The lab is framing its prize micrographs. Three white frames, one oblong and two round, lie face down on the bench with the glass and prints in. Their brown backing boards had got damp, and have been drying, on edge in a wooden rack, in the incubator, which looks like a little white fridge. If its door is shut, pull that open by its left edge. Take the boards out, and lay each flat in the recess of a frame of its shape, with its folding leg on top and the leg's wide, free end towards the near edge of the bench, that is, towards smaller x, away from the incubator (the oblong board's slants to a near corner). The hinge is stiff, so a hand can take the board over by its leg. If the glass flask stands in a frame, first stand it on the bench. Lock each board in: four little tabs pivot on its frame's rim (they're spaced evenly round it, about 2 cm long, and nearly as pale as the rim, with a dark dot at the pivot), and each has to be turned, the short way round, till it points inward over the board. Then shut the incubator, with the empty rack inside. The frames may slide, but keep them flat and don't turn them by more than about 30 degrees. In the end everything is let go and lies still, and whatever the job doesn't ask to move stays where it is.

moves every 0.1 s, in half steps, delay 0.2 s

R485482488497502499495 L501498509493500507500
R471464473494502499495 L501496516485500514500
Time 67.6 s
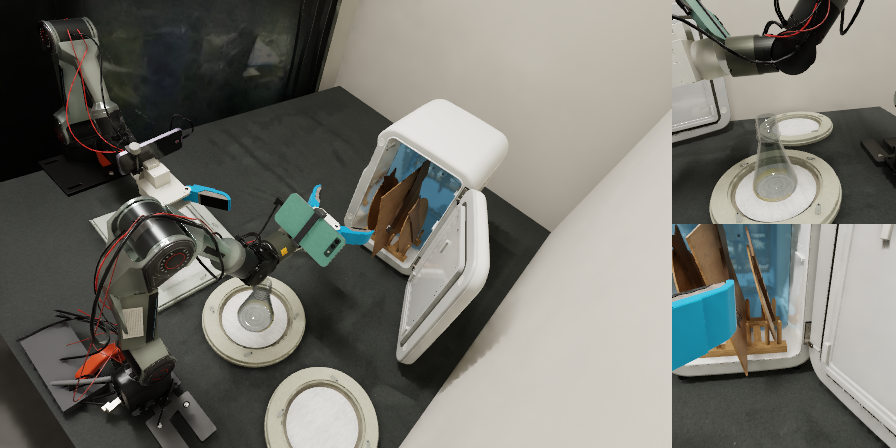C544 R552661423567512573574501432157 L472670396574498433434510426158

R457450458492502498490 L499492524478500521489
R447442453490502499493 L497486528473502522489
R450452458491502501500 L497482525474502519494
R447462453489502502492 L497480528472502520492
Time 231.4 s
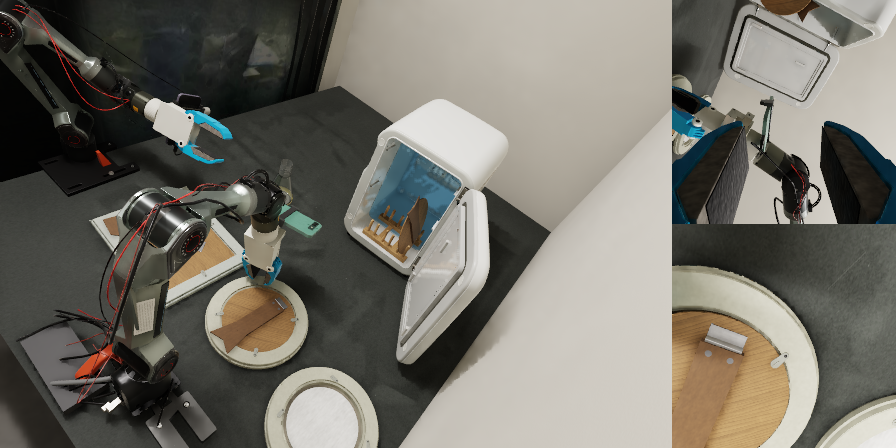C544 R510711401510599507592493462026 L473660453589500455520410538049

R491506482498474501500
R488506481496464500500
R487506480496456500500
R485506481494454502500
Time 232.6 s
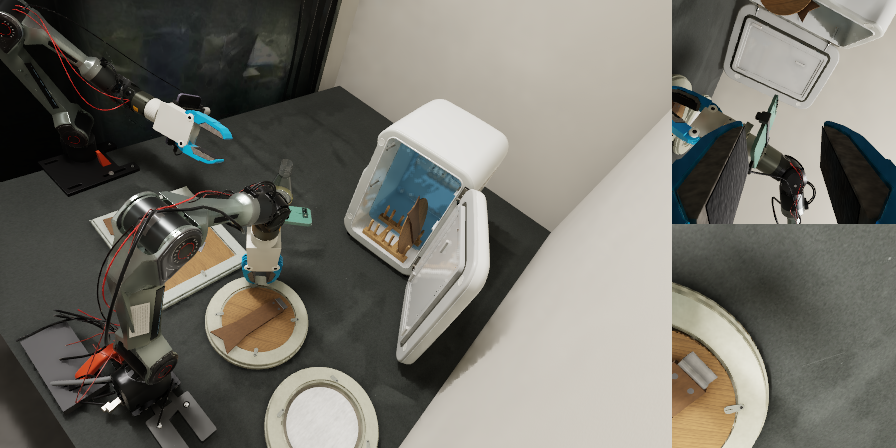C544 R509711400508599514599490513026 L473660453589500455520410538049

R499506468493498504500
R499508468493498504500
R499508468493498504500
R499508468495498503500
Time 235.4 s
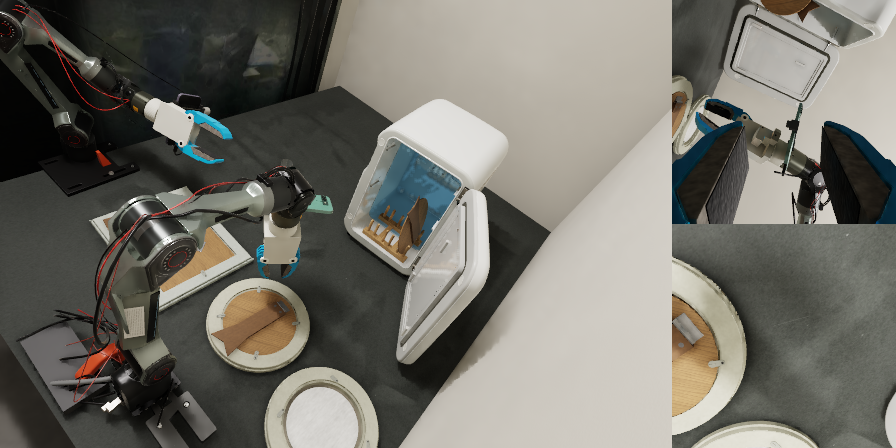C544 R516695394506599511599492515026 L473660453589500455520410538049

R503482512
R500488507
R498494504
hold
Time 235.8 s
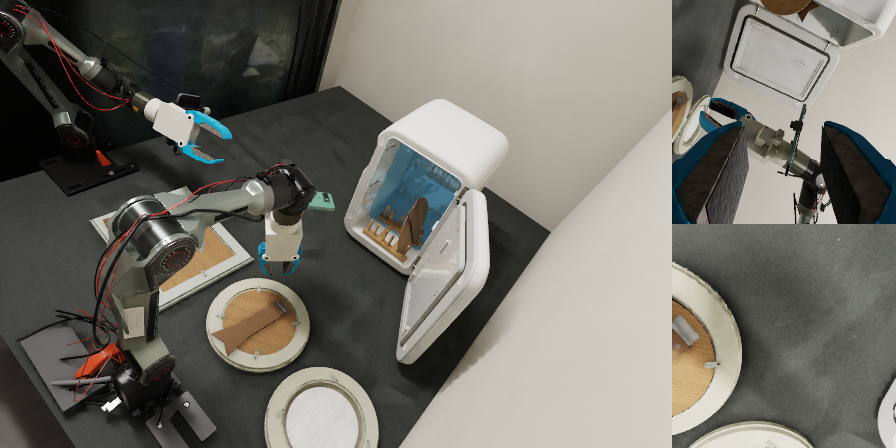C544 R517693395508599513598490515026 L473660453589500455520410538049

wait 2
R512498504505504492500
R526496507509508485500
R545492514516514473500
R558492520521518466500
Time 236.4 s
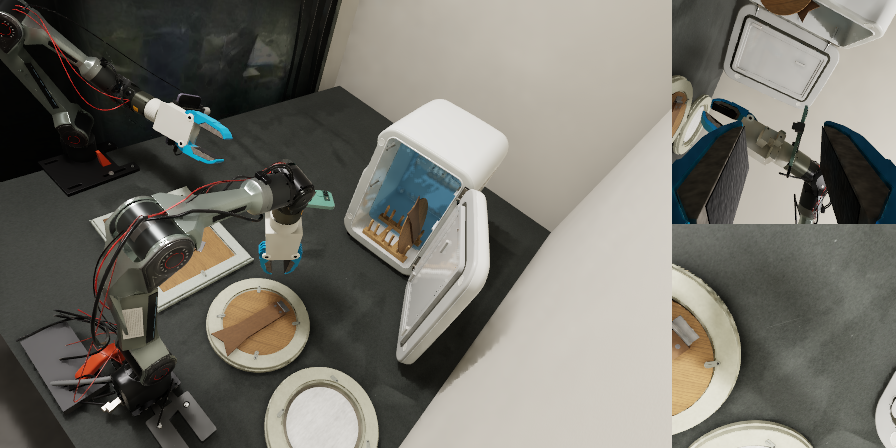C544 R518692395509599514598489514026 L473660453589500455520410538049

R568488525523520462500
R575486528526520462500
R579484531529518463500
R580482530531518464500
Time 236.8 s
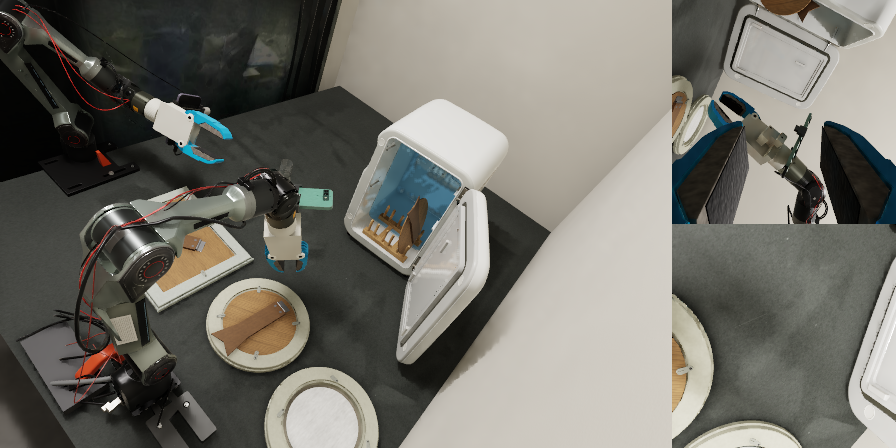C544 R526690397528593522596471502026 L473660453589500455520410538049

R582480533534516464500
R584476535537516465500
R587474537538514467500
R591472535542514469500
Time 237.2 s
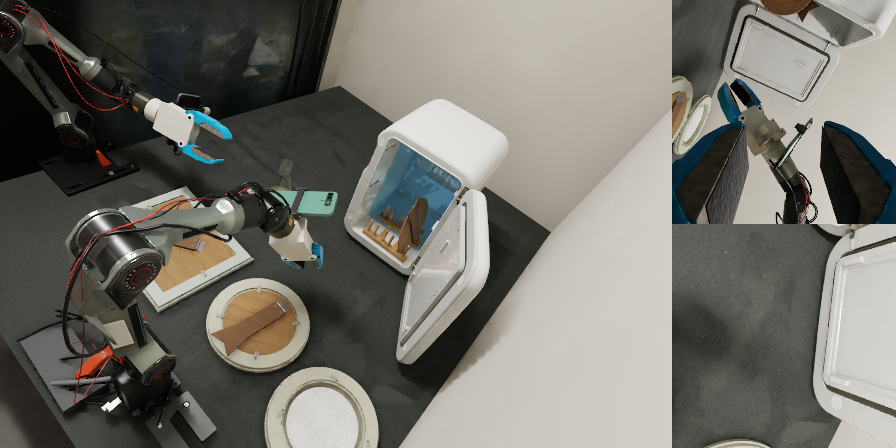C544 R536689401545584530589456489026 L473660453589500455520410538049

R593472536544512472500
R593480536544510477500
R564490526529506486500
R561490525532504491500
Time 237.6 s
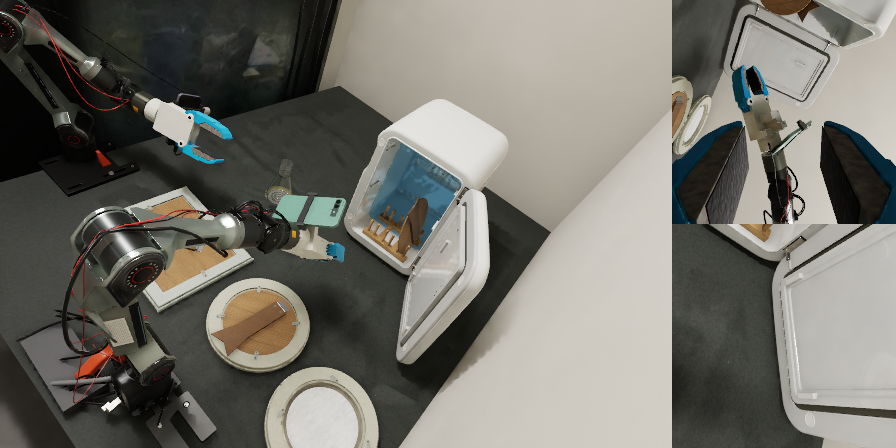C544 R552684406563564544578445469026 L473660453589500455520410538049

R568490528537502491500
R553494523531500492500
R554492525533498493500
R559490526539496494500
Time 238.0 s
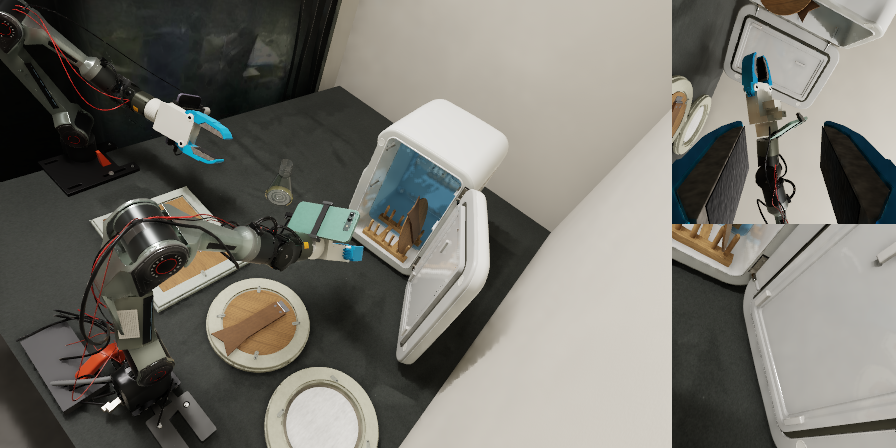C544 R563682410568552551573448456026 L473660453589500455520410538049

R569488530546494497500
R566484529546492497500
R549478526537492495500
R538478523533492496500
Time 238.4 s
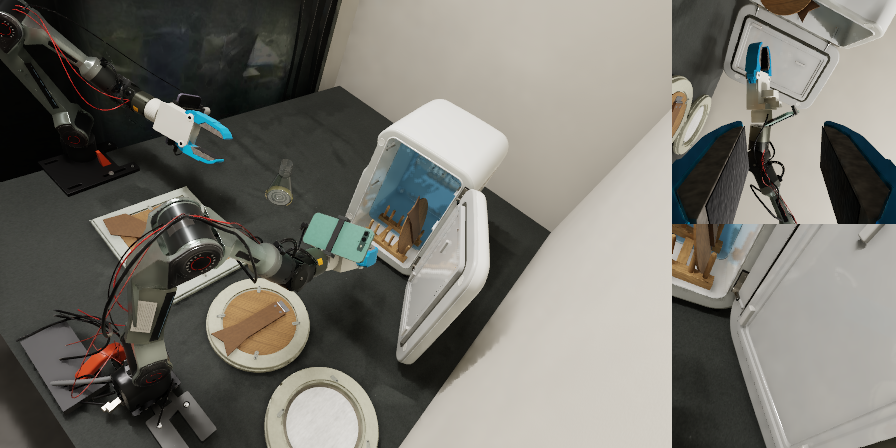C544 R573683413569540561572456447026 L473660453589500455520410538049

R533482519529492498500
R532484517528492499500
R527486513523494499500
R519488512519494497500
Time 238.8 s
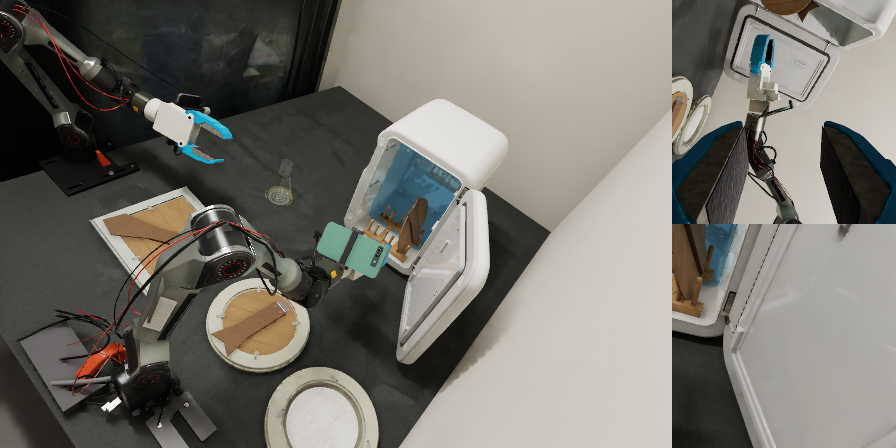C544 R580681416567529568574465443026 L473660453589500455520410538049

R517488508518494498505
R517488508518494498505
R517490508518494498500
R518490505518494498500
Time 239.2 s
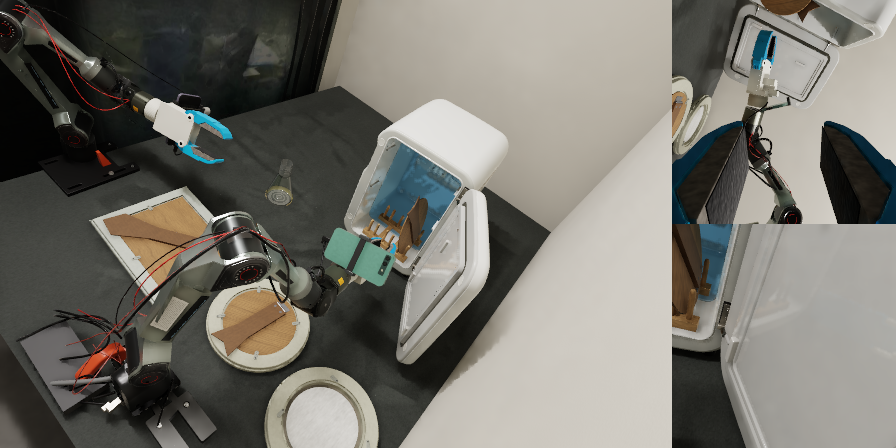C544 R583680418565524572575469442028 L473660453589500455520410538049

R512490504515496498500
R507490503511496498500
R504492502508498497500
R501492502506498498500
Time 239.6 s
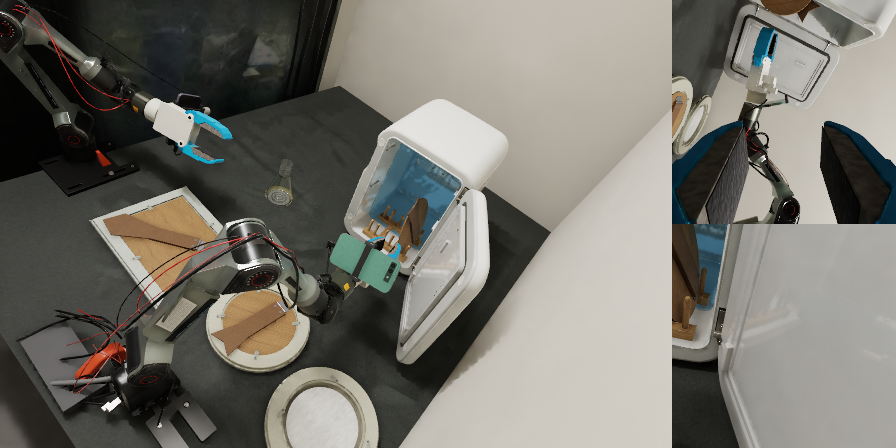C544 R586680419563518575577474442030 L473660453589500455520410538049

R502492499506498498500
R502494499
R502494499
hold
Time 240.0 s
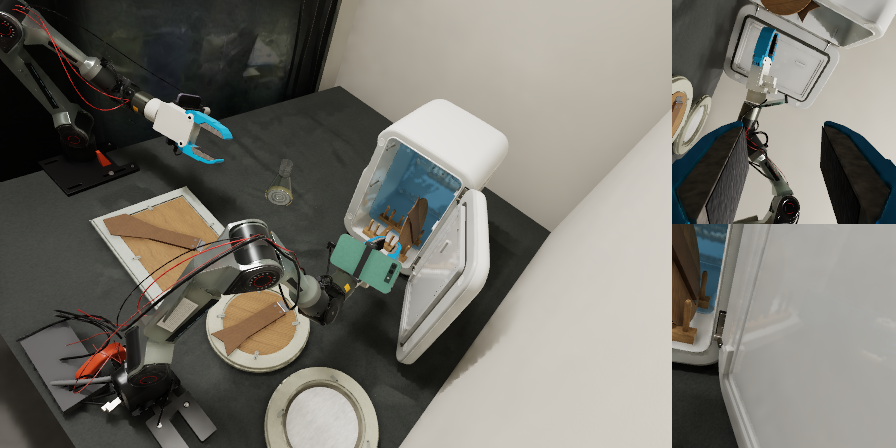C544 R586680419563517576577474442030 L473660453589500455520410538049

hold
hold
hold
hold
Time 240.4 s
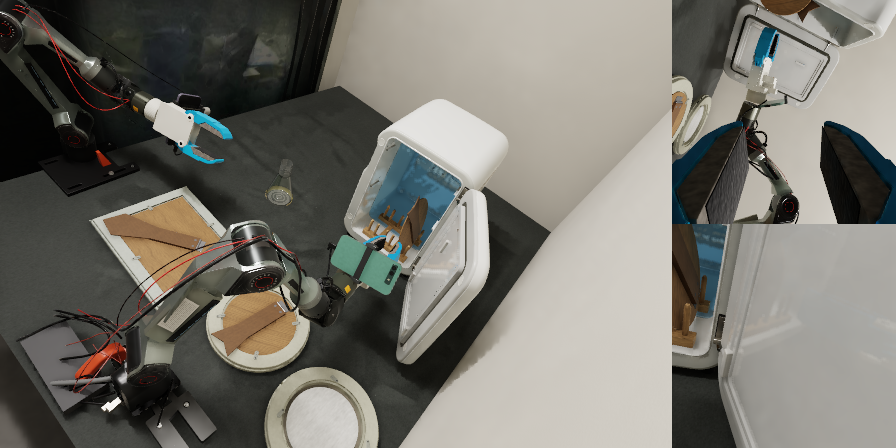C544 R586679419563515576577475442030 L473660453589500455520410538049

R512502516
R525504529
R535508544
R534514547
R529518543
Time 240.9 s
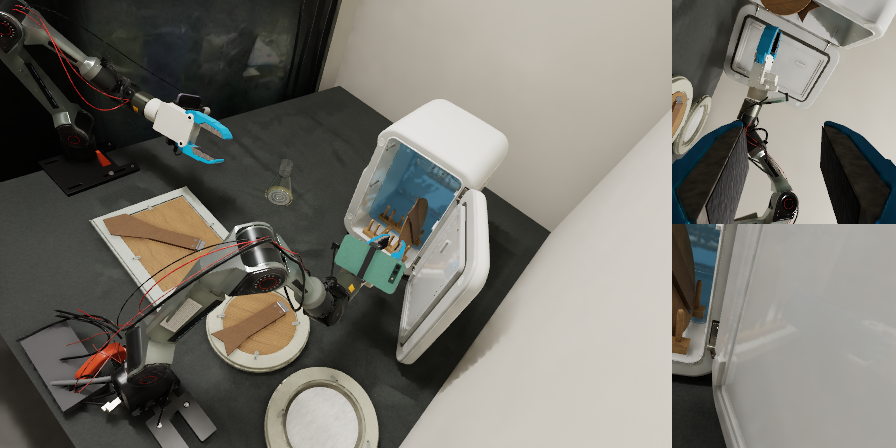C544 R589678421563514577577474442030 L473660453589500455520410538049

R519514526
R516512521
R516510521
R517510523
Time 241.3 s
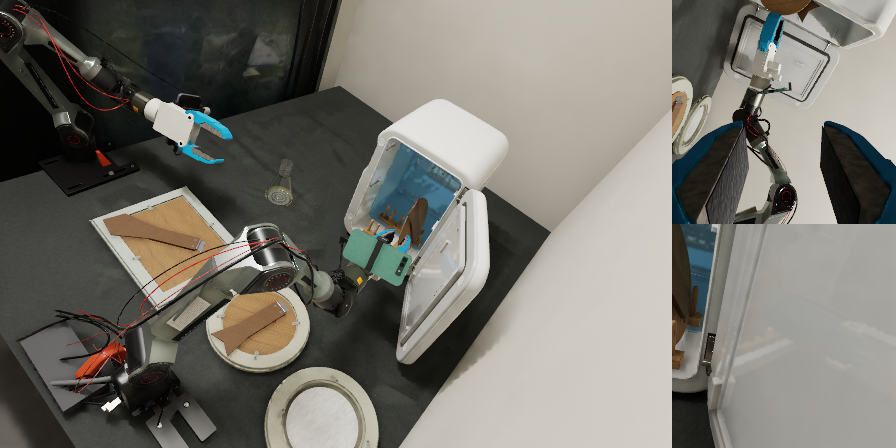C544 R594680427562514577577474442030 L473660453589500455520410538049

R515512519
R510510515
R510510512
R510508515
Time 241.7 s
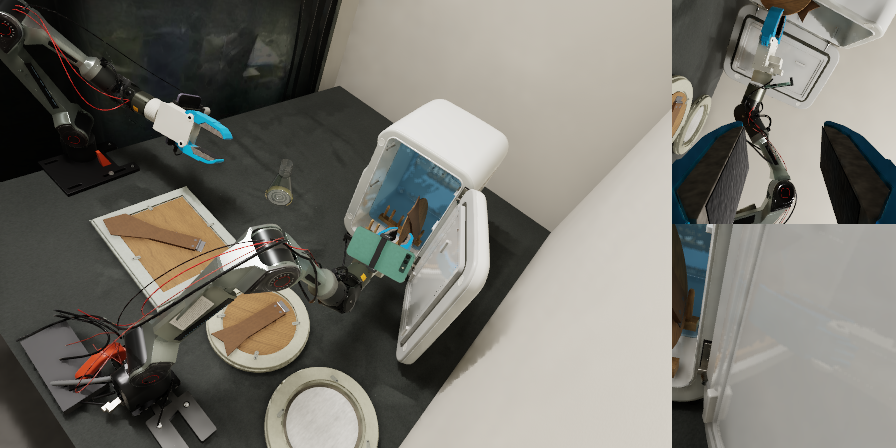C544 R596680430562514577577474442030 L473660453589500455520410538049

R511508517
R509508514
R505508508
R503508505
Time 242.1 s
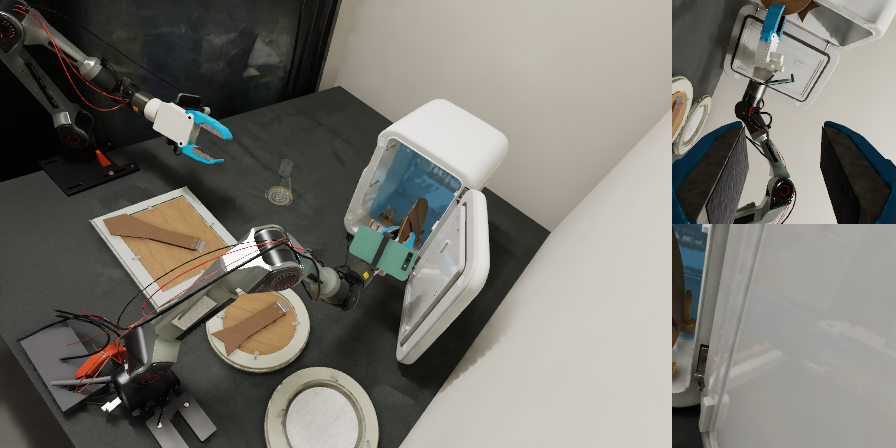C544 R598681432562514577577474442030 L473660453589500455520410538049

R500508504
R499508503
R499506503
hold
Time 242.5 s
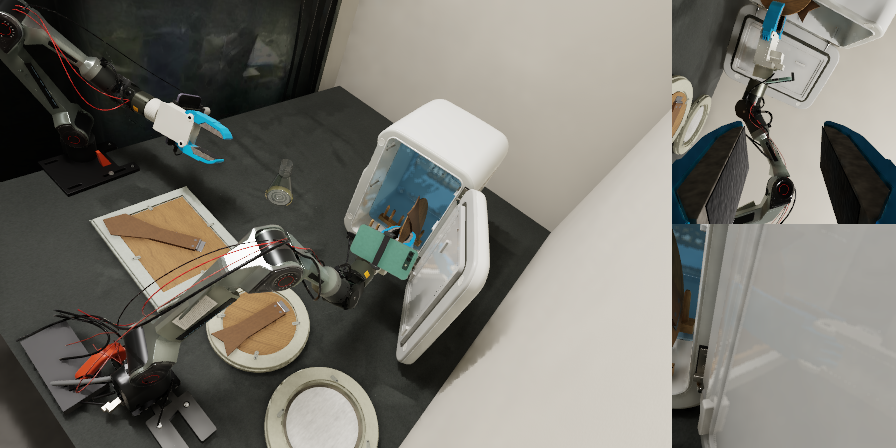C544 R598681433563515577577474442030 L473660453589500455520410538049

hold
hold
hold
hold
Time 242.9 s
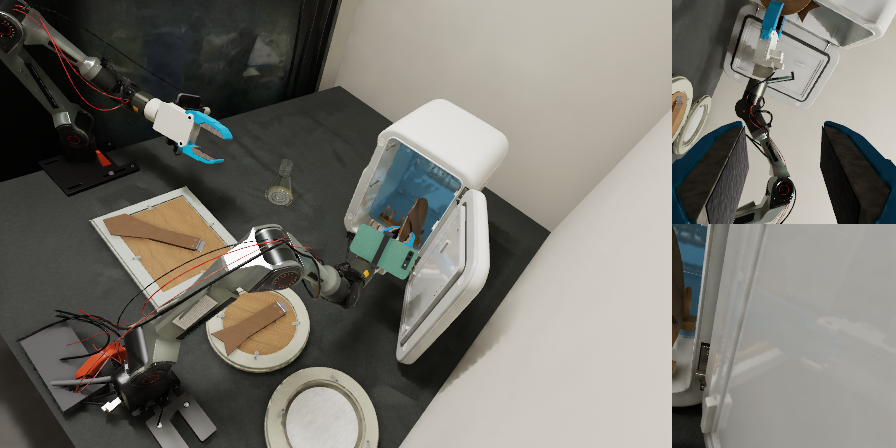C544 R598682433563516576577475442030 L473660453589500455520410538049

R500498500502500499470
R500496500502500499470
R500496500502500499485
hold
R498486501
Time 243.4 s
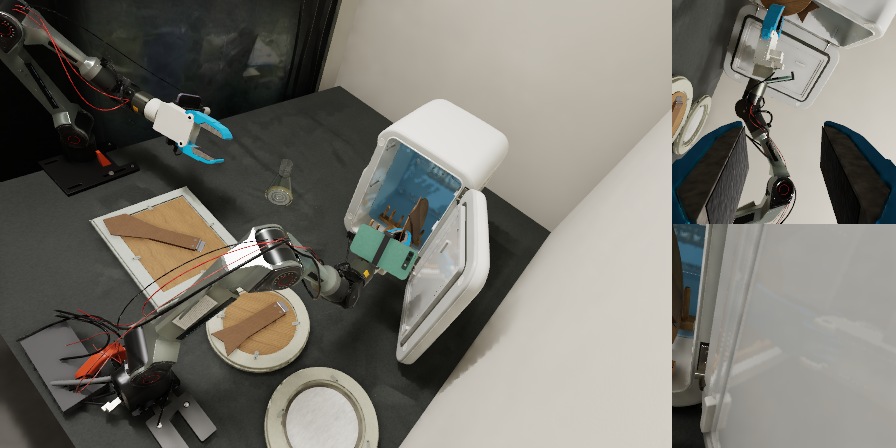C544 R599682433563516576577475441003 L473660453589500455520410538049

R497476502
R495460503
R492444503
R492430503
R489422502
R481426493
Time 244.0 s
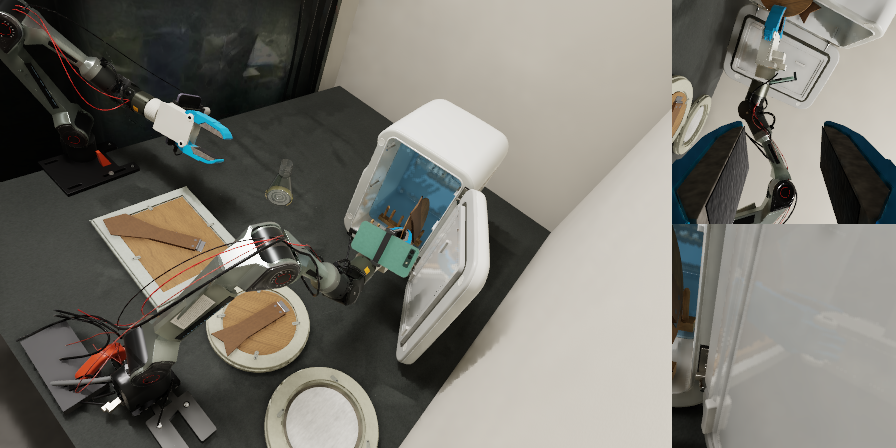C544 R598680433564517575577476441003 L473660453589500455520410538049

R476430484
R460444464
R450460444
R448472429
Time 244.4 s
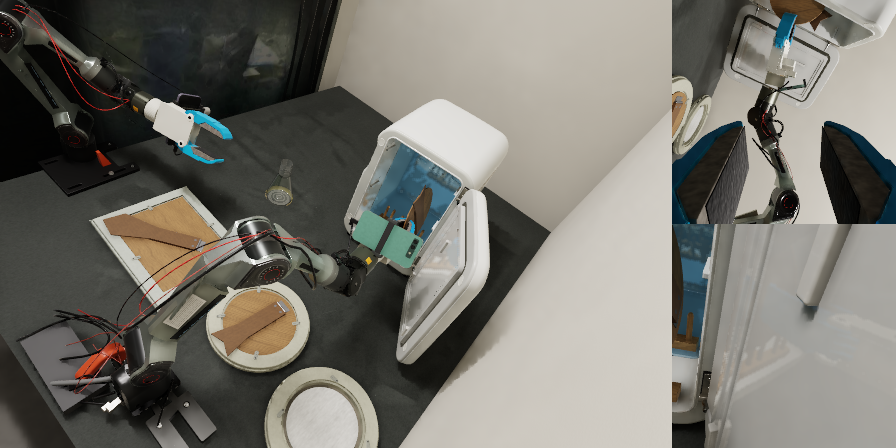C544 R596671432563516576577476441003 L473660453589500455520410538049

R447474424
R453472437501498494499
R450470439503498493499
R446470437503498493499
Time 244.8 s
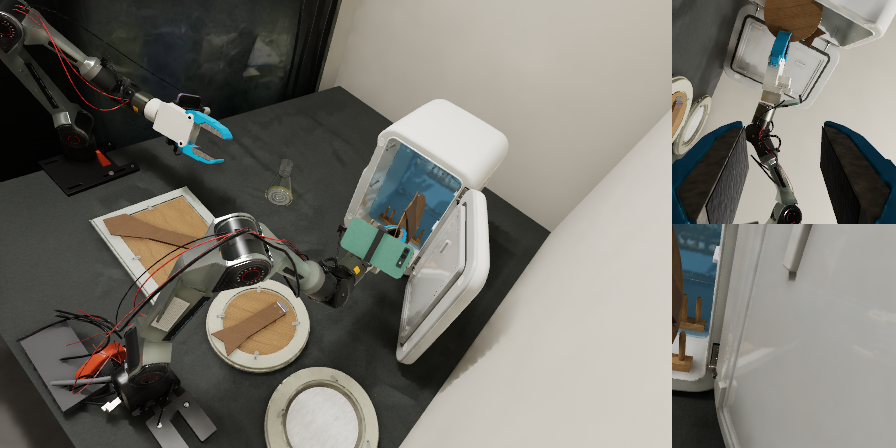C544 R588670421563518575577477441003 L473660453589500455520410538049

R449472442503498493499
R446474442502498492499
R443474439500498493499
R449476449500496493499
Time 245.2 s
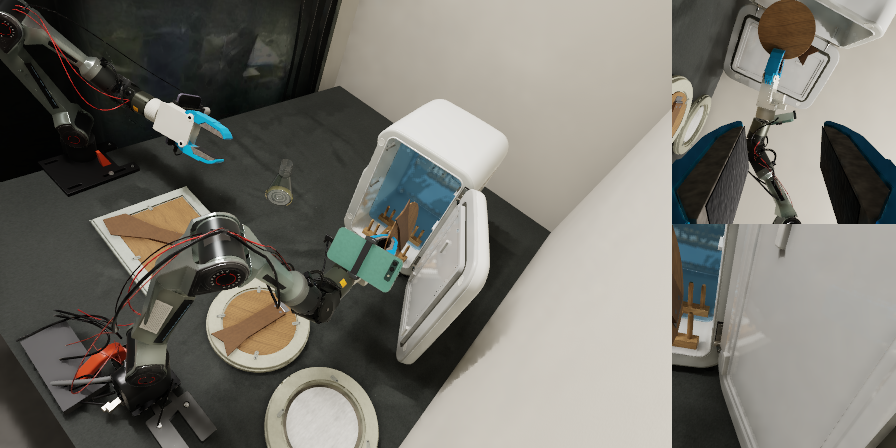C544 R580669410564518575577477440003 L473660453589500455520410538050

R448474462493498485499
R445472473490500480499
R440470491479504471499
R443470503471506466499
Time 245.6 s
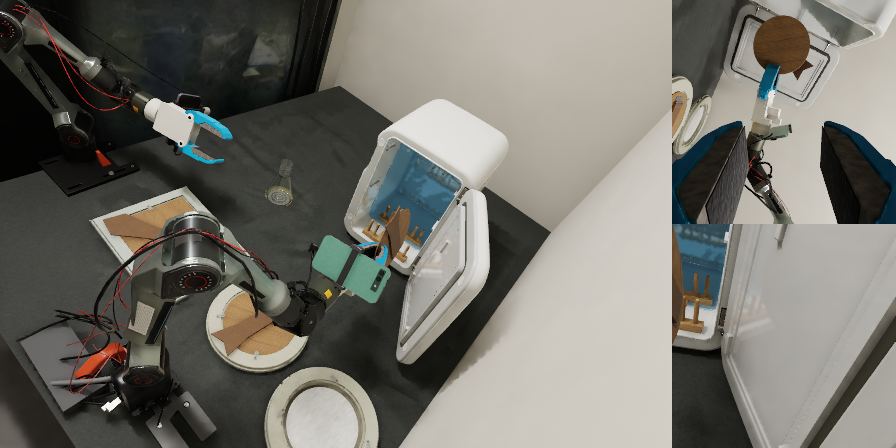C544 R573668402564519574576473441003 L473660453589500455520410538050

R446472513467506462499
R449474513465506463499
R448476512463504464499
R446476513463502464499
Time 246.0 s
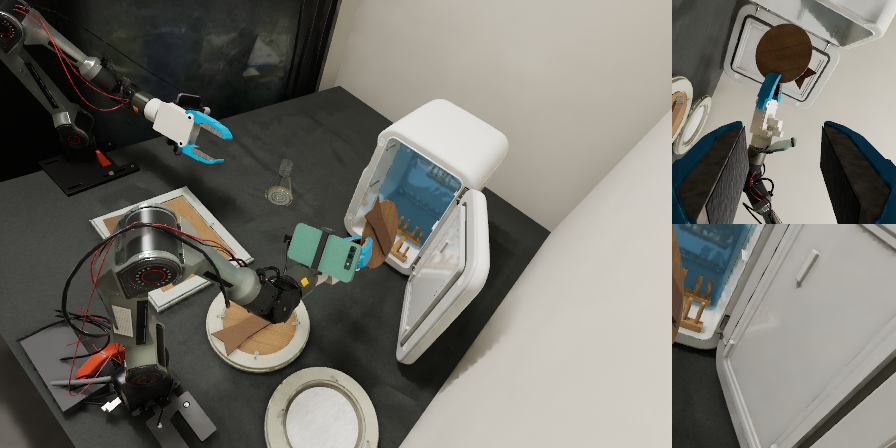C544 R563664403569519570569452445003 L473660453589500455520410538050

R443478515461500465499
R441478516461498465499
R439478515460494466499
R436476515460492466499
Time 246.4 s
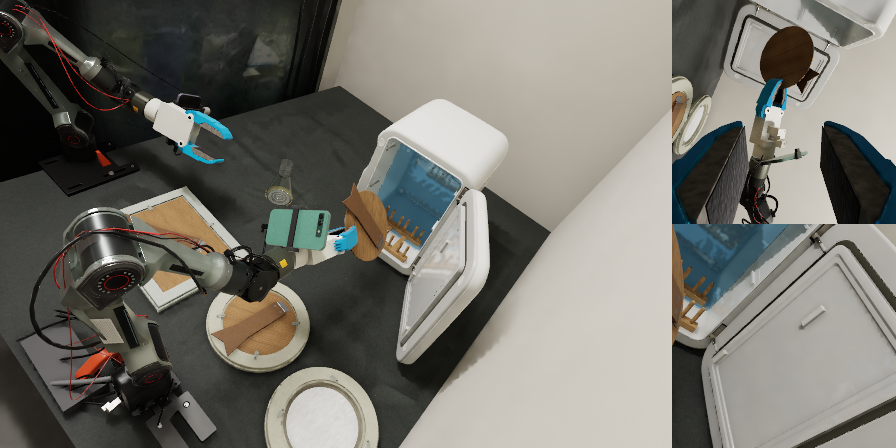C544 R554662407572521566558431458003 L473660453589500455520410538050

R432478517461488468499
R429478519460484471499
R430476521461480472499
R430472523462478474499
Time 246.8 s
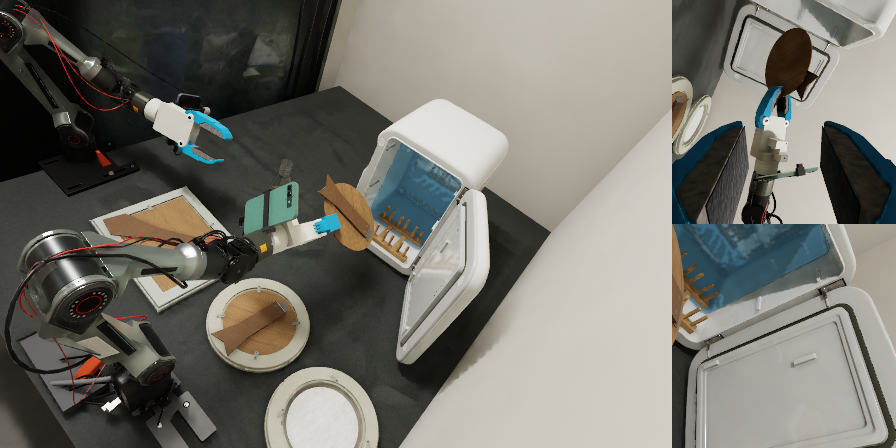C544 R543660410572524565548415478003 L473660453589500455520410538050

R428470524466474476499
R426470525467472478499
R426472525470468479499
R429472526471466480499
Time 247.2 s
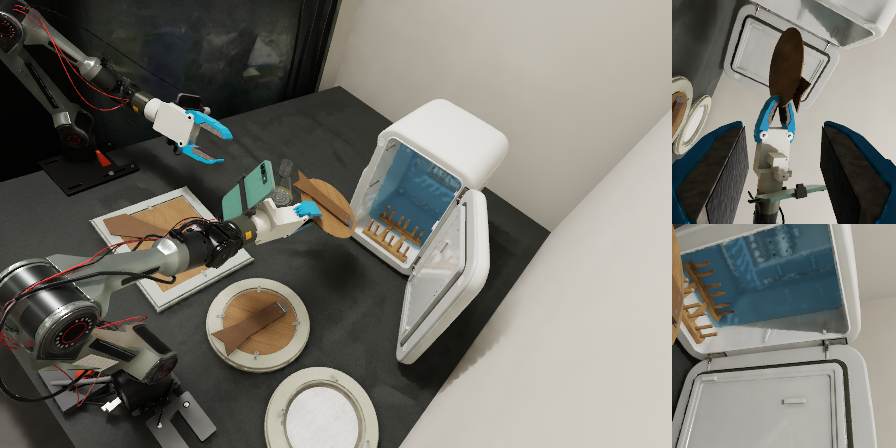C544 R531658414565532569541409503003 L473660453589500455520410538050

R451476517480474484499
R459476514486474485499
R461476513490476488499
R462474515491474489499
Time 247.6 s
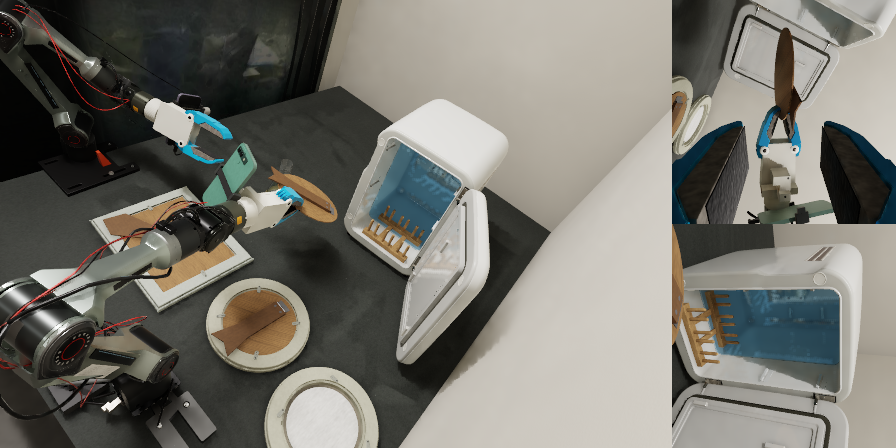C544 R520657418556539573533409523003 L473660453589500455520410538050

R470474512494478490499
R485476507497486488499
R489478505498490489499
R492476503499492491499
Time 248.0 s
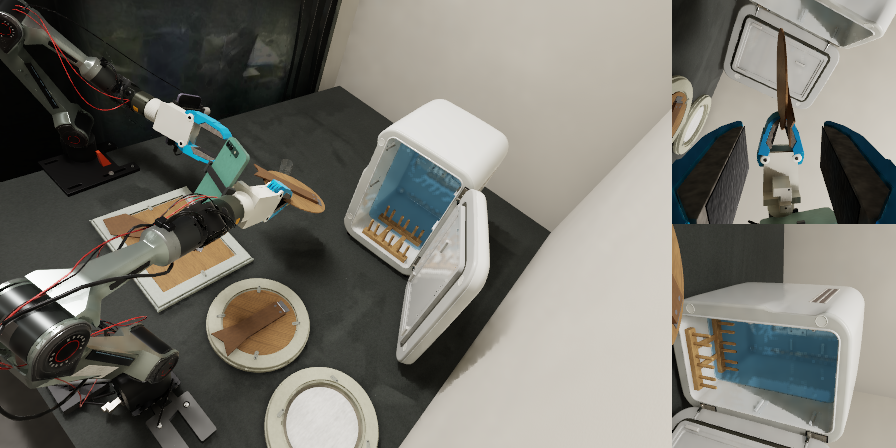C544 R513656421546542578528410533003 L473660453589500455520410538050

R490476504499490491499
R490476504499490491499
R490476504501490490499
R490478504499492491499
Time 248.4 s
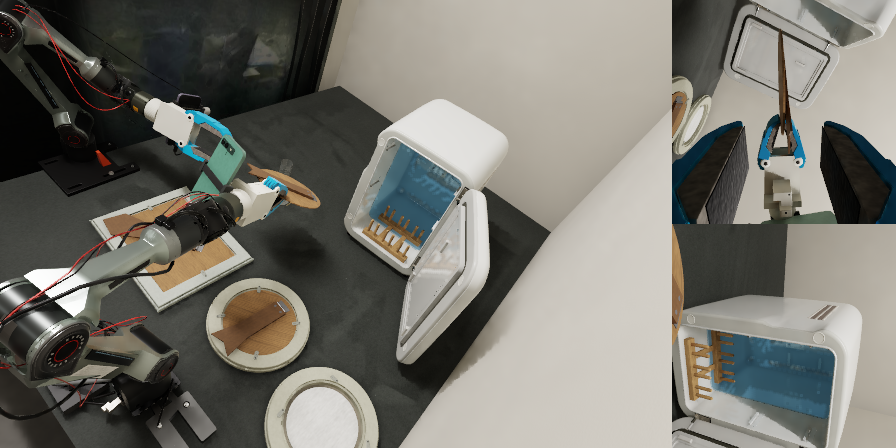C544 R510656422543543579525410536003 L473660453589500455520410538050

R496480500501494490499
R502480499502498492499
R503480498502498492499
R503482498501500494499
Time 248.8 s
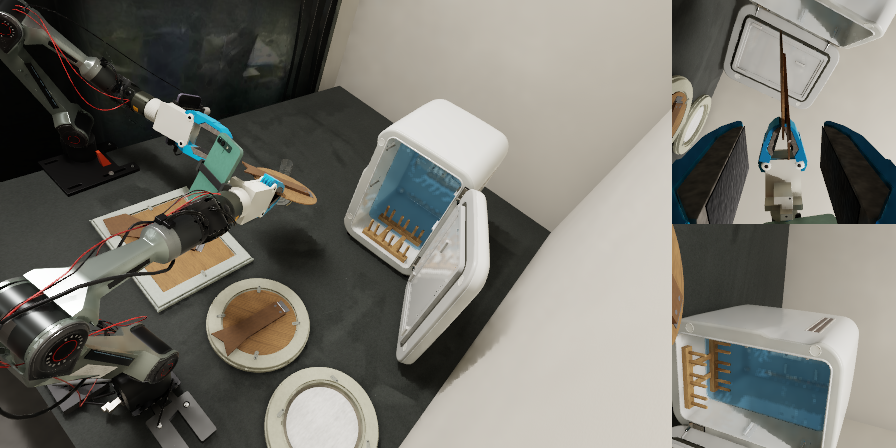C544 R508655422540544581523410537003 L473660453589500455520410538050

R503482498502500492499
R506482498503500493499
R506484498501500494499
R504486500
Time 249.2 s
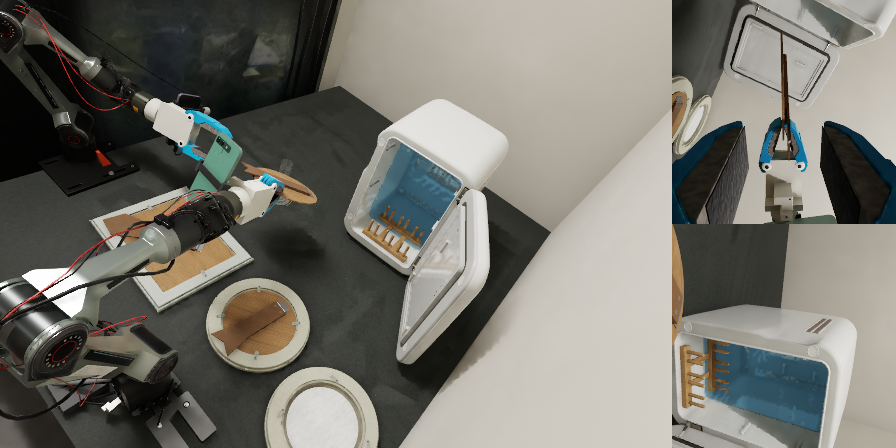C544 R508655422540543581521410538003 L473660453589500455520410538050

R504490500
hold
hold
hold
